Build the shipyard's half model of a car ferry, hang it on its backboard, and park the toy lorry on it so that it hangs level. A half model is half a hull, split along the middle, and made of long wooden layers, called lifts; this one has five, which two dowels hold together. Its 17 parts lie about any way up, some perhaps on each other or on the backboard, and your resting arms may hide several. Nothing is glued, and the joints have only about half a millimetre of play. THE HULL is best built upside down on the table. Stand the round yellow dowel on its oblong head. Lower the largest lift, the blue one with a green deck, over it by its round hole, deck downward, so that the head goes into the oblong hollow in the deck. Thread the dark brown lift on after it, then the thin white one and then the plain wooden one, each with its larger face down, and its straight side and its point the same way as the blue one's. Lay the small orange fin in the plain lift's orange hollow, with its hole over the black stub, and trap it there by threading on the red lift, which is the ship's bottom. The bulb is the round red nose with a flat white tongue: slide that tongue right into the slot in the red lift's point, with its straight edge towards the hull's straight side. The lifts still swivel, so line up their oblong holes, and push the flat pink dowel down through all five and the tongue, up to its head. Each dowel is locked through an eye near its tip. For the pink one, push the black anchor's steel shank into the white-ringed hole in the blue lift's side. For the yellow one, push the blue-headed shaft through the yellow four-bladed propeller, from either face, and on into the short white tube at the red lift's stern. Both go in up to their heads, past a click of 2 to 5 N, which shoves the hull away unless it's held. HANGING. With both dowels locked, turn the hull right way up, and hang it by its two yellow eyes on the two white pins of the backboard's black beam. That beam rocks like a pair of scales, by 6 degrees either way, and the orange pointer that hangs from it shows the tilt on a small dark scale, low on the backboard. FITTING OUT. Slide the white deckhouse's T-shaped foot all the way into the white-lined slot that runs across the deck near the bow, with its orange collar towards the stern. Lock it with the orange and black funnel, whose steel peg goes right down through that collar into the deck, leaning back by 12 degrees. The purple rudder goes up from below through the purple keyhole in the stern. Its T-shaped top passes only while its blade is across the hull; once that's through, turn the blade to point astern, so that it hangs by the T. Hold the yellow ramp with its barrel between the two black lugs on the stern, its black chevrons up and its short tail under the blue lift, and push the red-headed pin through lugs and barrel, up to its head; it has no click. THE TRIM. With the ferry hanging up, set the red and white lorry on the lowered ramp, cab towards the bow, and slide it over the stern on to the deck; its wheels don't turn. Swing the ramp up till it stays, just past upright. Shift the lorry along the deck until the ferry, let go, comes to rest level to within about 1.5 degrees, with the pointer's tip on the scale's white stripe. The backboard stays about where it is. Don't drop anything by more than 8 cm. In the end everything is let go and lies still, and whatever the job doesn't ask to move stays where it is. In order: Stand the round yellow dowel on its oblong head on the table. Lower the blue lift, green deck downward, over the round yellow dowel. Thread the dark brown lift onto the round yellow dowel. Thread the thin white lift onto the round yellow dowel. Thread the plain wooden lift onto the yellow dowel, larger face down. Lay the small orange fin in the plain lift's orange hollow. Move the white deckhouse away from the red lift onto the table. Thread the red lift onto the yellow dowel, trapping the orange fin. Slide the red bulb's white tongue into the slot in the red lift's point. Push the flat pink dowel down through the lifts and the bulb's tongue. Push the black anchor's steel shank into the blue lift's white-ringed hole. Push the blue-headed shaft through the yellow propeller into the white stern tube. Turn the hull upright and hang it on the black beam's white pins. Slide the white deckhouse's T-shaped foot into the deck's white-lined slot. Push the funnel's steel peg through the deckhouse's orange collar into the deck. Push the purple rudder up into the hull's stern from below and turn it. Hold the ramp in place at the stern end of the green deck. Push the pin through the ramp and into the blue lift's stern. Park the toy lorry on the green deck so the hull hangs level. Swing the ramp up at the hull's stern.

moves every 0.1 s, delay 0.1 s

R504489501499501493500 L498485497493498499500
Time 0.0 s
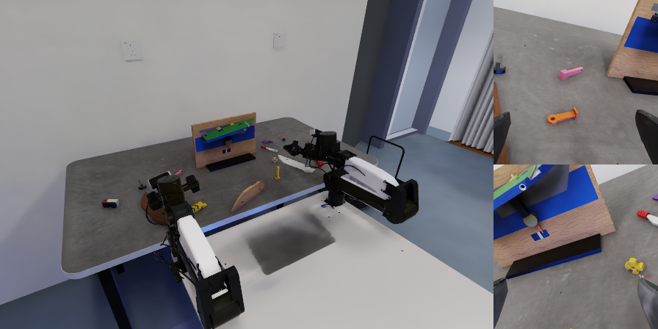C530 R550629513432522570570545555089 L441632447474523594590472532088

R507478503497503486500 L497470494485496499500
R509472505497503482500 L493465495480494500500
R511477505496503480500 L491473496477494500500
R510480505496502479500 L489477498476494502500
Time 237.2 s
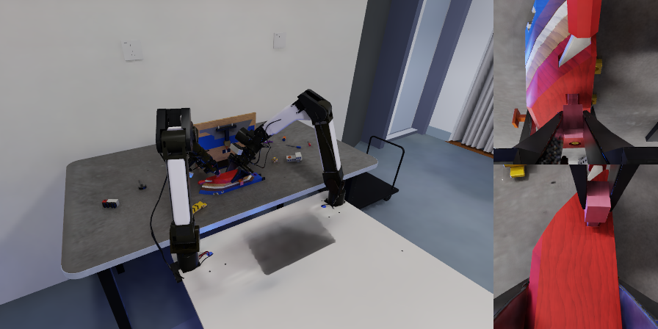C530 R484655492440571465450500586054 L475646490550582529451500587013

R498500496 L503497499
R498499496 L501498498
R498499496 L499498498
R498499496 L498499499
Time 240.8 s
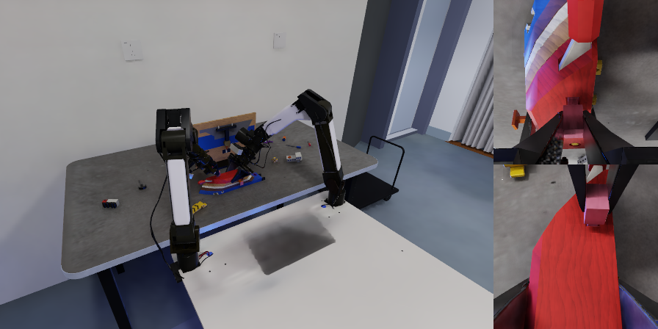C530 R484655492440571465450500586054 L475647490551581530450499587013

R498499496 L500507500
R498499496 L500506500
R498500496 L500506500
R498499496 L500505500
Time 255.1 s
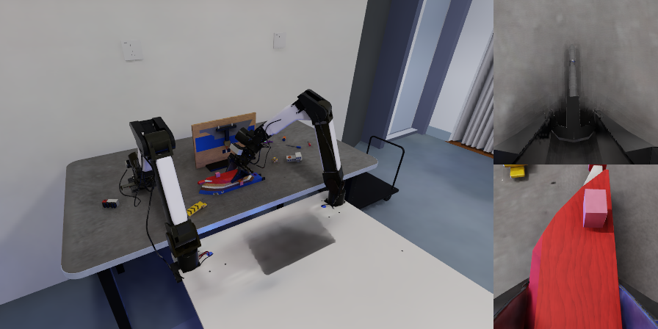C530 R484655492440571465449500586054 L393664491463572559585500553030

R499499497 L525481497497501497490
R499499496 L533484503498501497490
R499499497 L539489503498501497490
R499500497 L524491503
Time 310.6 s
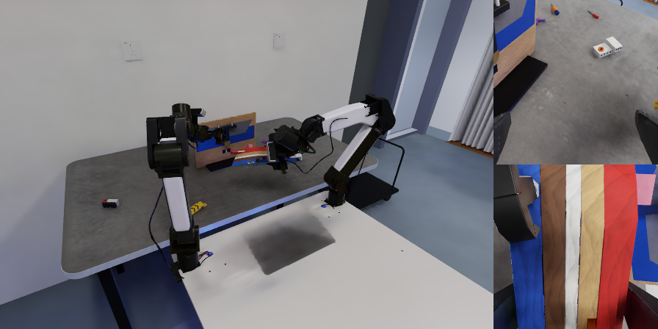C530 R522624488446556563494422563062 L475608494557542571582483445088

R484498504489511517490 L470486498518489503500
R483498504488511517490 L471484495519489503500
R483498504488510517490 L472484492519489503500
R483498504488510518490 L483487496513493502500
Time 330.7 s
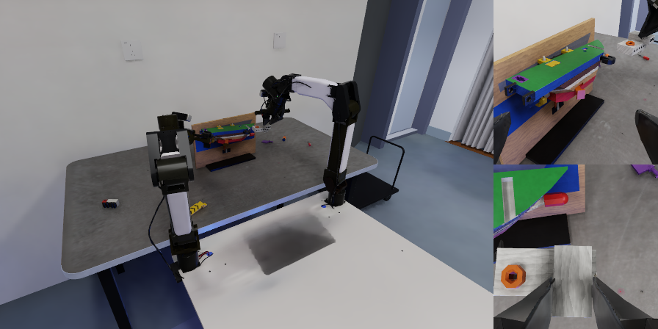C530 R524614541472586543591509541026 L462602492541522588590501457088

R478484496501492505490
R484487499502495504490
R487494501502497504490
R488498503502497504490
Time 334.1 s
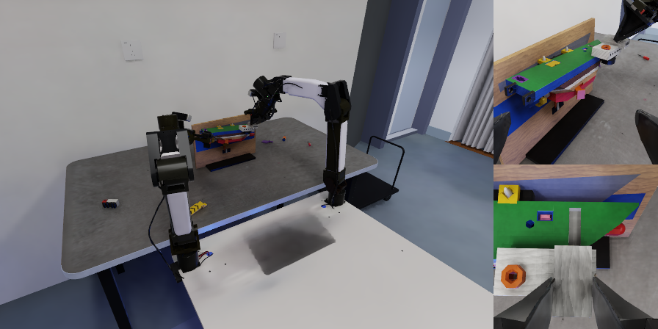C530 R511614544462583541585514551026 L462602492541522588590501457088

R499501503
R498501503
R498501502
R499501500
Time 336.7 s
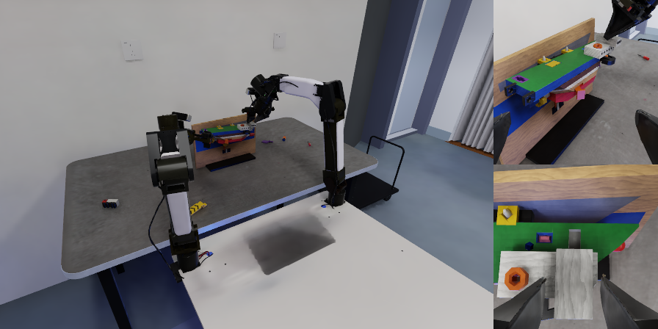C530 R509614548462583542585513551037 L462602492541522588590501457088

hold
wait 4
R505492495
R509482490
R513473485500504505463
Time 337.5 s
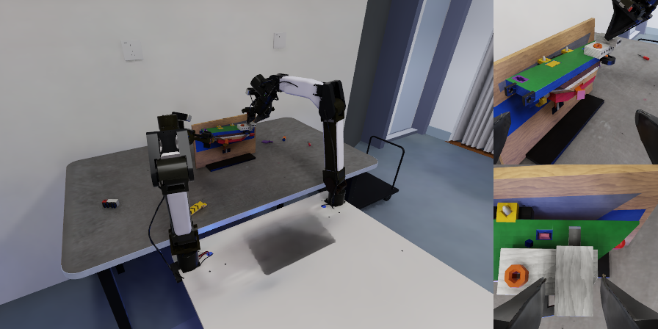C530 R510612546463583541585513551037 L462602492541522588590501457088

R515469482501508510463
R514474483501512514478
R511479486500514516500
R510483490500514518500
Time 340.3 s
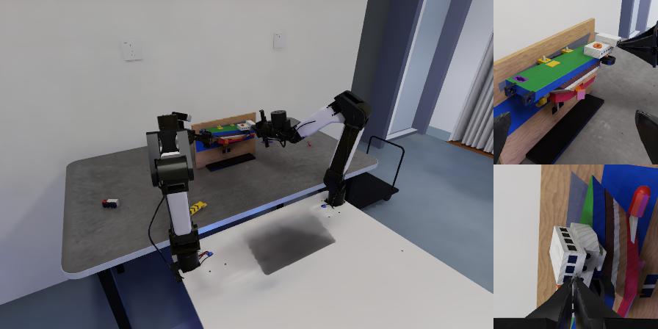C530 R509617542440517578515598490000 L462602492541522588590501457088

R501505504500503506500
R500503503500503506500
R501501502500502504500
R502499501
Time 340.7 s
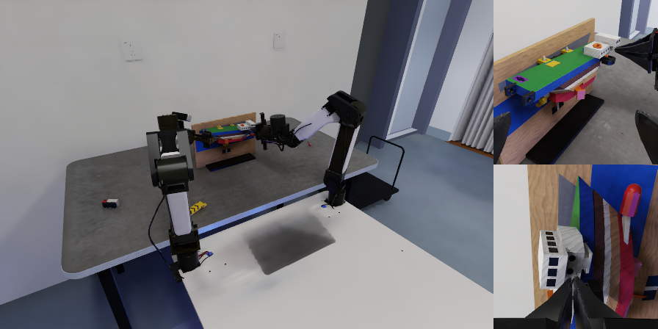C530 R509619543441514579508599489000 L462602492541522588590501457088

R502499501
R502500501
R502500501
R502499501
R502500501
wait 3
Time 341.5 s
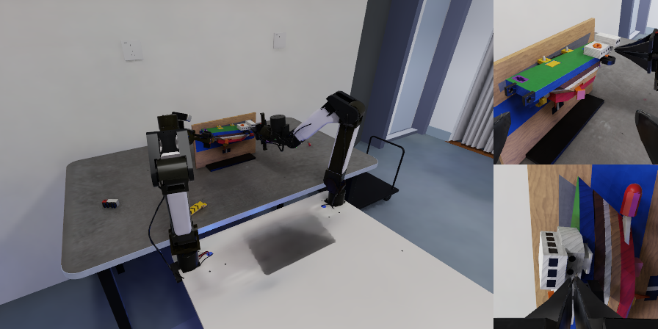C530 R509619543441514580508599489000 L462602492541522588590501457088

R500499502
R499499505
R498499506
R496500505
R496499503
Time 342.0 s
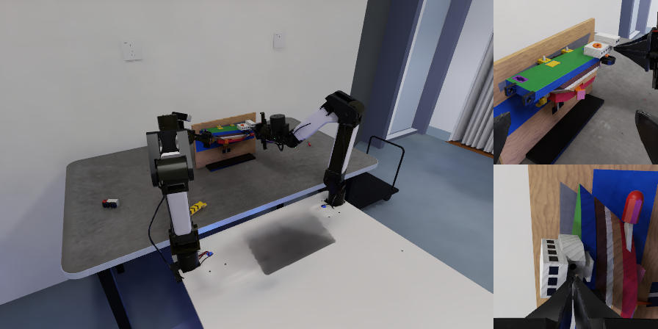C530 R509619545442514580508599489000 L462602492541522588590501457088

R496499503
R496498504
R495498504
R495498504
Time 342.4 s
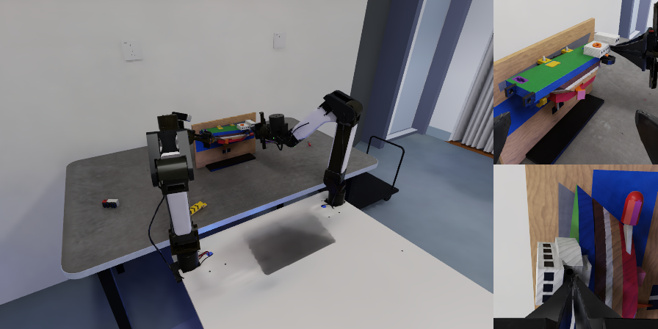C530 R509619546442514580508599489000 L462602492541522588590501457088

R495498504
R494497504
R494497504
R494497504
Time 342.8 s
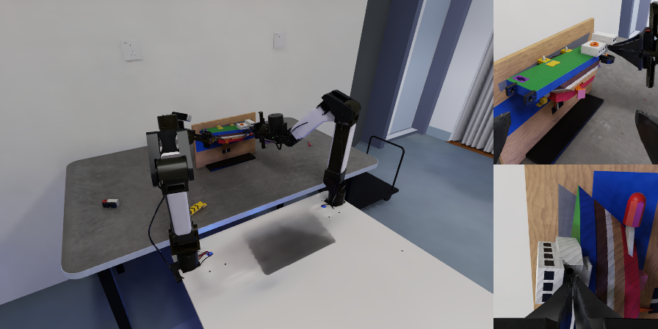C530 R508619548442514580508599488000 L462602492541522588590501457088

R495497504
R496497503
R497498501
R498498501
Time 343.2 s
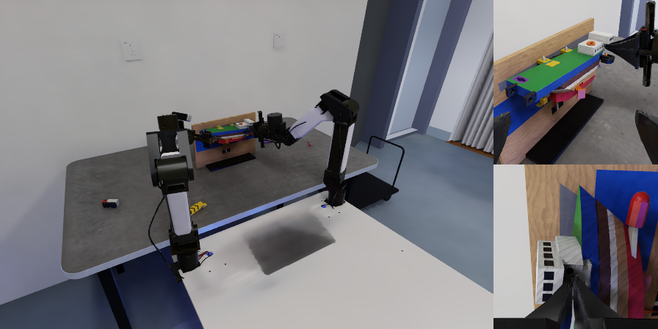C530 R507619548442514580508599488000 L462602492541522588590501457088

R498498501
R498498500
R498498500
R498498500
R498498500
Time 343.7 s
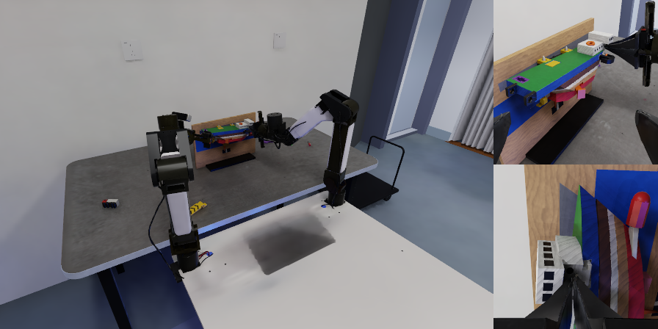C530 R507619549442514580508599488000 L462602492541522588590501457088

R499498500
hold
hold
hold
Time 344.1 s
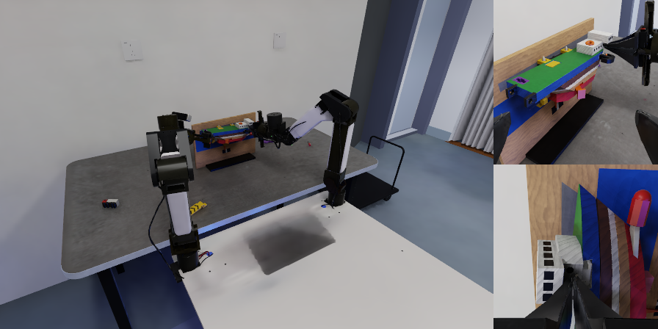C530 R506618549441514580508599489000 L462602492541522588590501457088

R499499501501500501500
R498499503
R498499504
R498499504
R498499504
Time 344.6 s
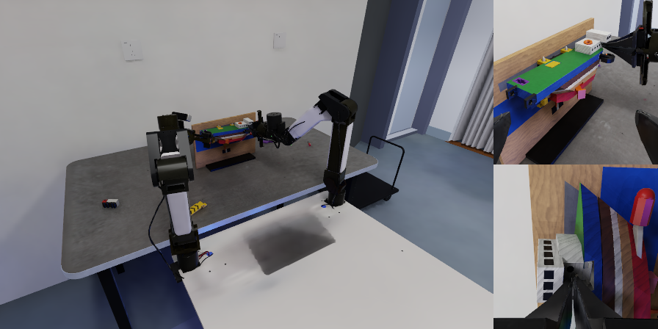C530 R505618550441512580507599490000 L462602492541522588590501457088

R499500504
R499501504
R499501505
R500501504
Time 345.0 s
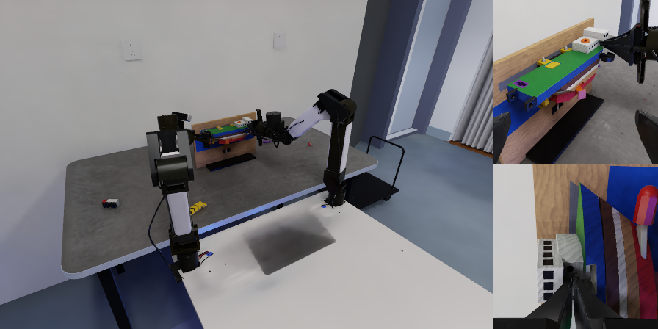C530 R505617551440512579506599490000 L462602492541522588590501457088

R501502502
R501502501
R501502501
R501502501
R501502501
R501502501
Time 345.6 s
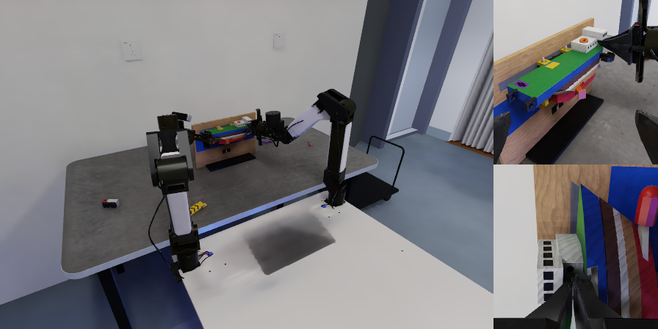C530 R504617551440512579507599490000 L462602492541522588590501457088

R501502501
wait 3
R507501491
R513501481
R515500475
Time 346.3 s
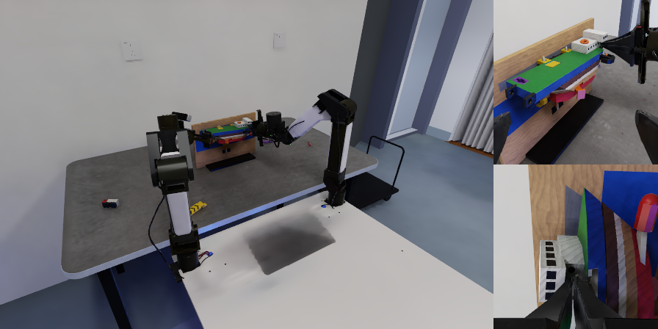C530 R507618549442513580507599489000 L462602492541522588590501457088

R514500474500500499500
R518505488501502491539
R521510502501504483539
R522514511501505479528
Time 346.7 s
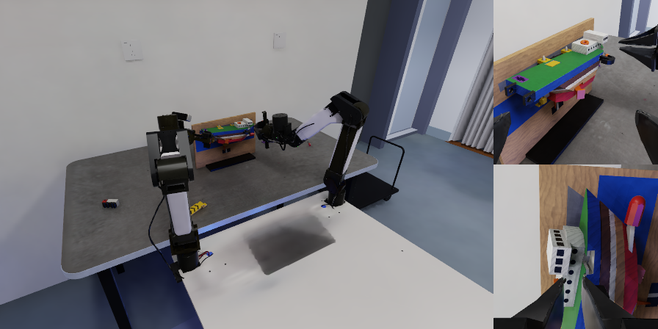C530 R514618544445516582515598491031 L462602492541522588590501457088

R521514515501504477508
R521512515501504477500
R522511514500503477500
R523510513499503477500
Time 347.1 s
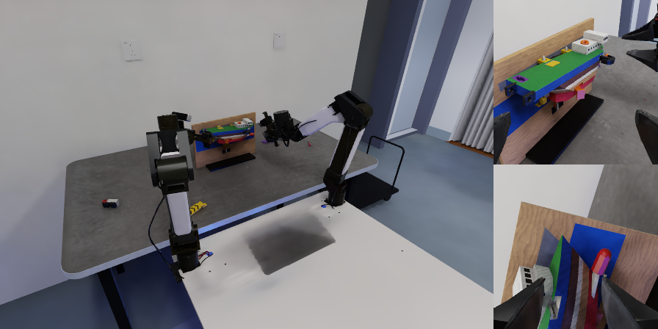C530 R522621550457528586541591491039 L462602492541522588590501457088

R524510512498503477500
R524511513498502477500
R523510515498502477500
R517511523497501478500
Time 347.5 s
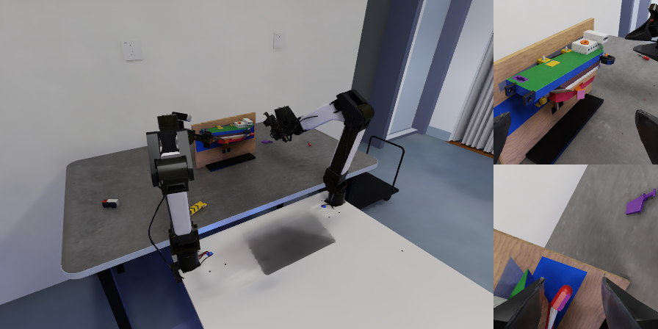C530 R531623557470539587564576488039 L462602492541522588590501457088

R513514530496501478500
R508512521496500485500
R506512520496499487500
R506513527496500486500
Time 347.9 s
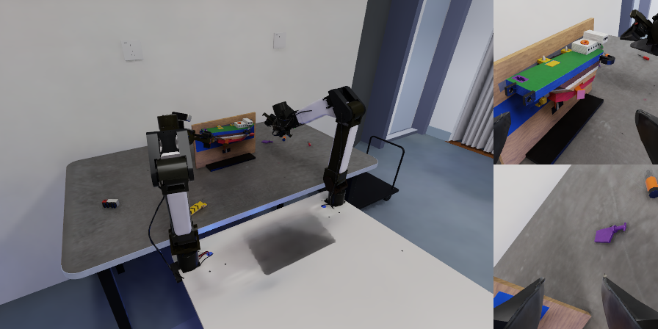C530 R535627567480548586579560485039 L462602492541522588590501457088

R506515528496500486500
R508517527495499486500
R511518529495499486500
R512519529494499486500
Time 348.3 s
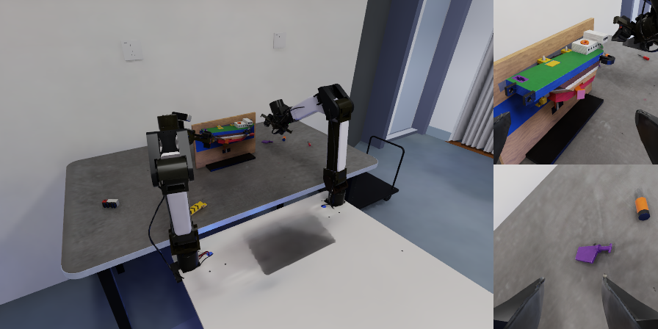C530 R538632579490554584588544482039 L462602492541522588590501457088

R511521527493499487500
R512522526493498487500
R514524526493498487500
R509517515495498492500
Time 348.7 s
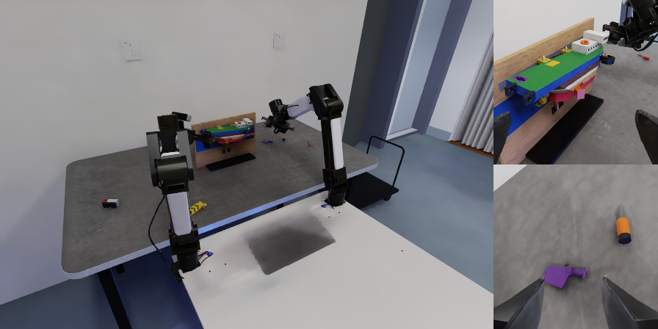C530 R544639591500561579594527479039 L462602492541522588590501457088

R510518514494498492500
R512520519494498491500
R516525521493498490500
R512521513494499493500
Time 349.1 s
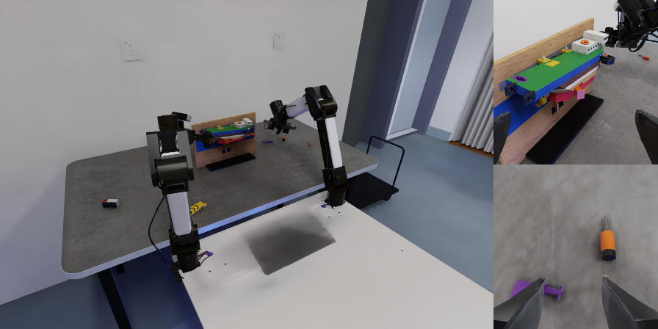C530 R549645599506565576597515479039 L462602492541522588590501457088

R509517509494498495500
R508515509495498495500
R508516508495499496500
R507515506495499496500
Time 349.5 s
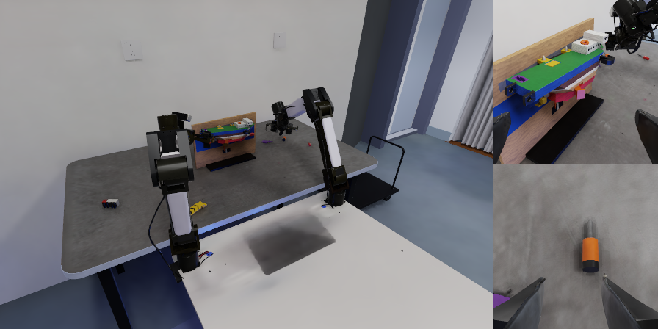C530 R553650603510568573598507480039 L462602492541522588590501457088

R505512504496499497500
R504510503497499498500
R504510503497499499500
R503509502497499499500
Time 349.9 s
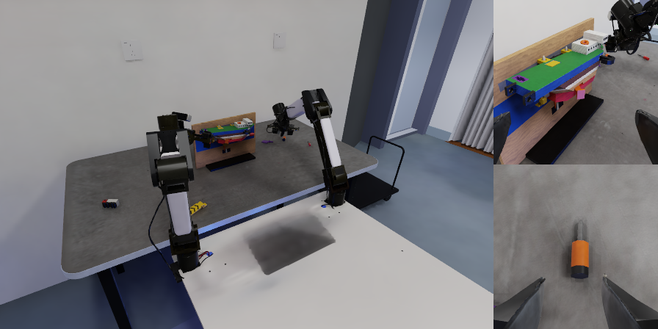C530 R555652606512569571598503480039 L462602492541522588590501457088

R503510502497499499500
R502510502497499499500
R501508501
R499506499
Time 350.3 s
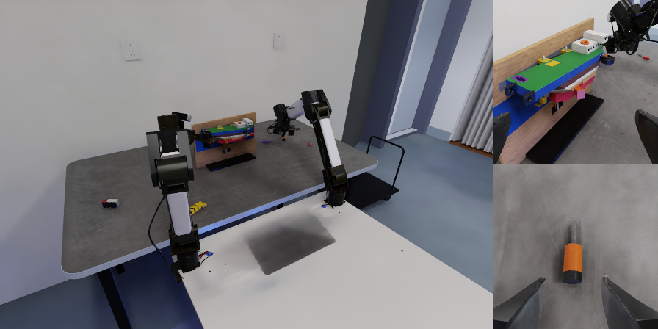C530 R557654607514570570598500481039 L462602492541522588590501457088

R498505498
R498505498
R498505498
R498505498
R498504498
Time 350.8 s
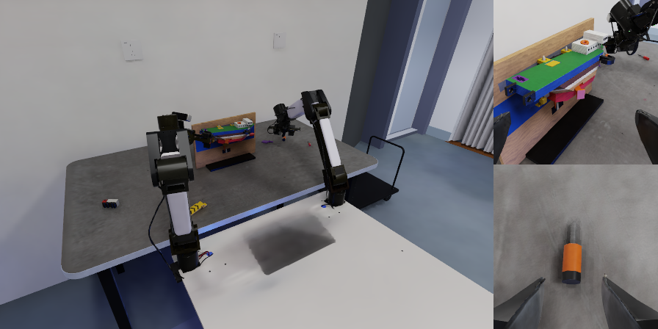C530 R557655607513571569598500481039 L462602492541522588590501457088

R499503499
hold
hold
hold
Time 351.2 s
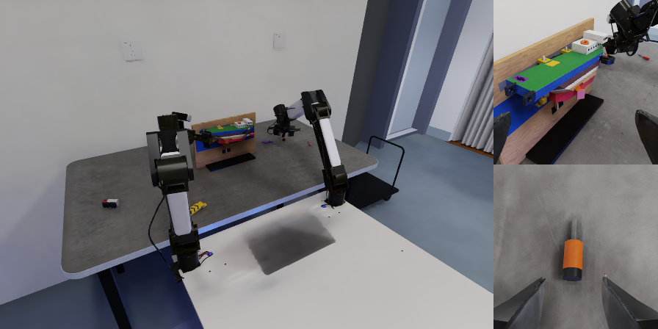C530 R556655607513571569598500481039 L462602492541522588590501457088

hold
R501507506500501500500
R502512511500502499500
R502510510
R504506509
R504504510
